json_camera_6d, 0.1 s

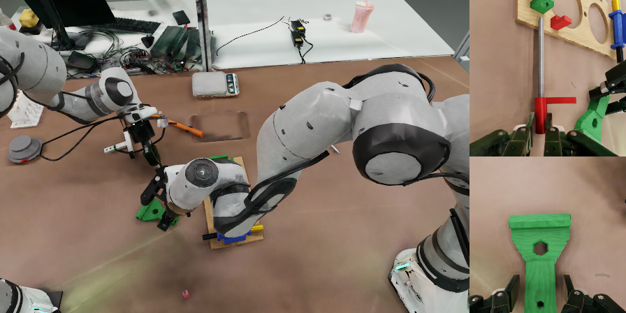R -206 184 927, -41 42 81, 40 -72 57, 56. L -253 49 1019, 38 91 19, 13 15 -98, 15. Camera 857, 0 -62 -79
{"right": {"position": [-0.206, 0.184, 0.927], "rotation": [-0.824, -0.553, -0.123, 0.395, -0.717, 0.575], "gripper": 0.056}, "left": {"position": [-0.253, 0.049, 1.019], "rotation": [0.917, -0.395, 0.063, 0.131, 0.149, -0.980], "gripper": 0.015}}

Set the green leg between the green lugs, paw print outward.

{"right": {"position": [-0.202, 0.184, 0.925], "rotation": [-0.826, -0.552, -0.119, 0.396, -0.717, 0.574], "gripper": 0.055}, "left": {"position": [-0.253, 0.049, 1.019], "rotation": [0.917, -0.395, 0.061, 0.130, 0.151, -0.980], "gripper": 0.000}}
